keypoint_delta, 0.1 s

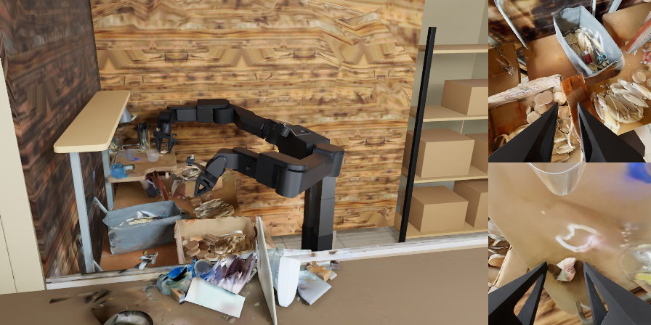R -405 691 2073, -9 97 -23, -95 -1 32, 56. L -174 657 1478, -57 82 7, 12 0 99, 30. Base. Camera 864, 0 34 94, 100 0 0

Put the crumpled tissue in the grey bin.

R499500500504500500496500503 L500500500500500504499500495 B500500500
